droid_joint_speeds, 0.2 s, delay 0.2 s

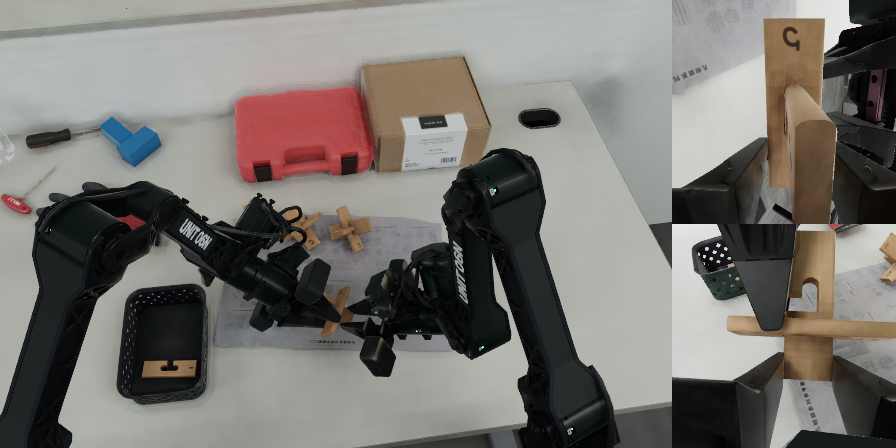R joints 19 140 23 75 -40 -23, 248 -86 116, 29 81 -51, 91 -40 -12, 28. L joints -37 138 65 1 54 -28, 240 -48 131, -32 -77 -55, -13 -54 83, 28. Camera -136 -28 949, 56 -5 -83, -9 -100 0

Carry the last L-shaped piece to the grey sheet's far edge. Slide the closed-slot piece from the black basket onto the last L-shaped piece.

[0.00, 0.00, 0.00, 0.00, 0.00, 0.00, 1.00, -0.03, 0.02, 0.00, 0.05, -0.01, -0.04, 0.99]
